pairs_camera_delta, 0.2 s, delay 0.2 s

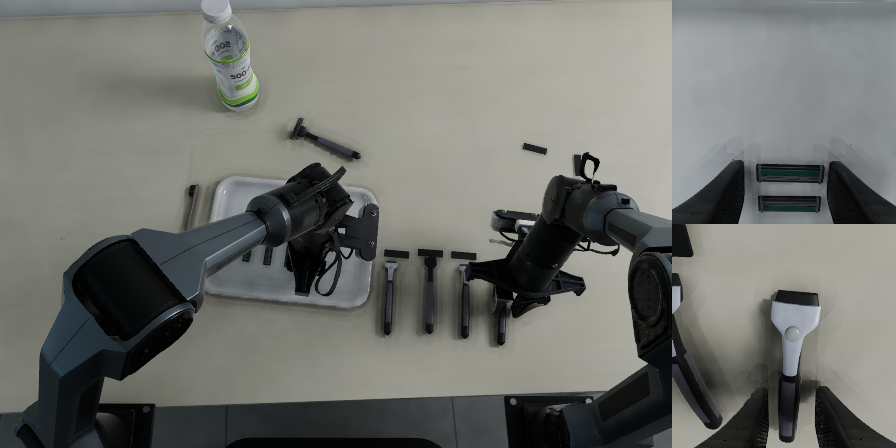R 251 121 854, -16 65 74, 99 14 8, 27. L -43 43 883, -11 34 94, -12 93 -35, 48. Camera 863, -1 -36 -93

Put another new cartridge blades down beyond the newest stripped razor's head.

R: position x=+27 y=-52 z=-19 rotation rx=+3.2 ry=+10.7 rz=+12.3 grip=+1 | L: position x=-50 y=-34 z=-79 rotation rx=-1.0 ry=+18.5 rz=-9.2 grip=-1
